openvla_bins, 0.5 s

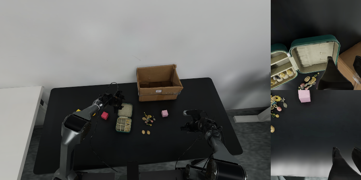R 311 217 938, -4 28 96, 99 -8 6, 26. L -86 86 1091, 33 17 93, 19 -98 11, 39. Camera 1050, 1 -55 -83

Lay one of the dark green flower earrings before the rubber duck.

128 128 128 128 128 128 65 141 132 122 131 126 155 87
